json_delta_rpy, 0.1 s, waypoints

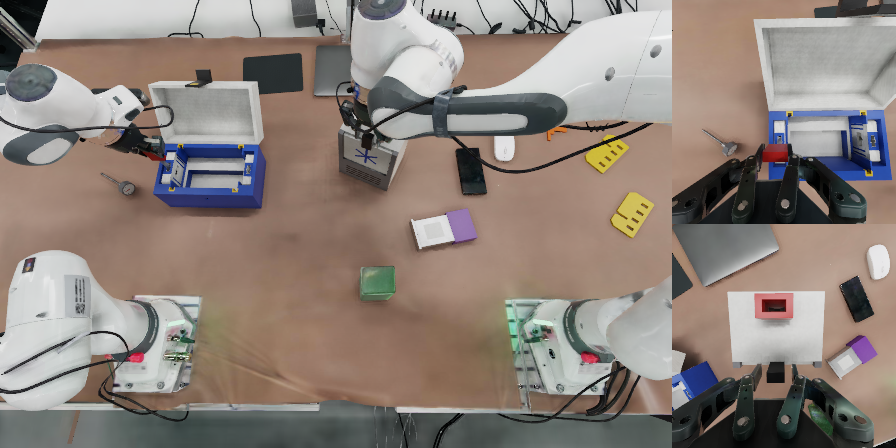R 432 -31 233, 0 -1 -100, -44 -90 1, 48. L 436 529 173, 21 2 -98, -1 -100 -2, 36. Camera -16 32 933, 31 2 -95, 0 -100 -2

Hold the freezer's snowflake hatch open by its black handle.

{"right": {"position": {"x": -0.5, "y": 0.9, "z": 0.1}, "rotation": {"roll": 0.3, "pitch": -0.1, "yaw": -0.1}}, "left": {"position": {"x": -2.2, "y": -0.4, "z": -10.5}, "rotation": {"roll": 0.5, "pitch": -0.2, "yaw": 0.3}, "grip": 0.00}}
